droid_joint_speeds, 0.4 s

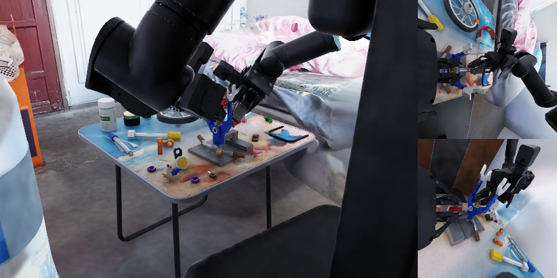R joints -31 -23 54 -53 -28 24 82, 353 -63 80, -40 84 -36, 70 3 -72, 16. L joints -10 39 -47 -103 10 19 -45, 343 9 117, 5 -82 -58, -100 -6 0, 16. Camera -349 657 461, 69 -61 -40, -66 -75 0

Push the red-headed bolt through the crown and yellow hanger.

[0.00, 0.03, 0.00, 0.00, 0.00, 0.02, -0.02, 1.00, 0.00, 0.00, 0.00, 0.00, 0.00, 0.00, 0.00, 0.85]
